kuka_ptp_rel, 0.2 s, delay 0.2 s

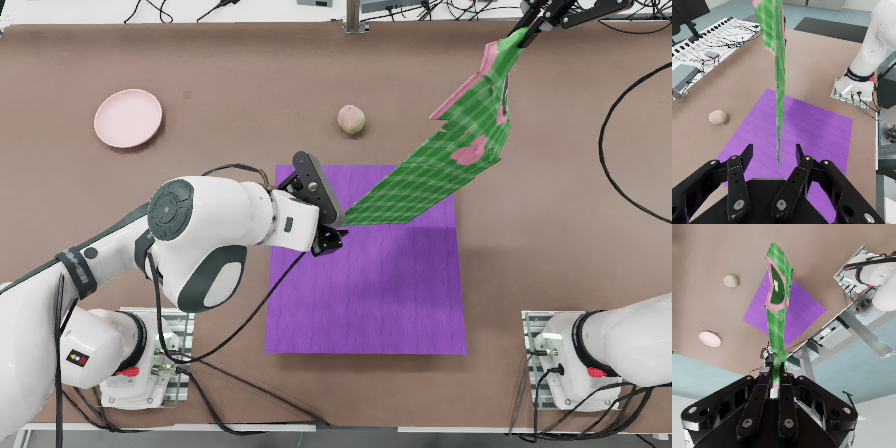R joints 22 -6 5 -71 33 66 96, 315 -179 667, -27 41 -87, -82 -57 -1, 12. L joints -24 -36 -44 -149 -44 151 29, 208 46 340, 27 -53 -81, -91 -41 -3, 71. Camera -39 31 1042, 32 2 -95, 0 -100 -2

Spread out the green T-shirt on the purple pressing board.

R: GRIP(0.2)
L: PTP_REL {A1 0.29, A2 -0.25, A3 -0.25, A4 0.00, A5 0.06, A6 -0.17, A7 -0.10}
L: GRIP(14.2)
